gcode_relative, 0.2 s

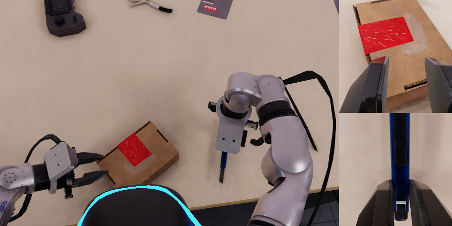R 301 -188 34, -11 2 -99, 33 94 -1, 14. L 234 92 99, 21 -88 -43, -97 -23 1, 29. Camera 31 -32 791, 40 -3 -92, -11 -99 -1

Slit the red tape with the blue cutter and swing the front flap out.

T1 G91 G1 X0.9 Y3.3 Z9.3 A1.4 B-1.2 C0.4 S0.0
T2 G91 G1 X0.0 Y0.0 Z0.0 A0.0 B0.0 C0.0 S29.8
